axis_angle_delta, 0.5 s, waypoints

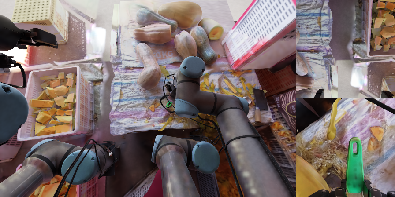R 306 -185 146, 5 -5 -100, 63 78 0, 30. L 377 302 471, 49 0 -87, -1 100 0, 88. Camera 70 -1 800, 33 -5 -94, -6 -100 3

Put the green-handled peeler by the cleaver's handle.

right position: -3.7 -22.6 2.9; rotation: 0.01 -0.02 -1.00 19.0; gripper: 0.0
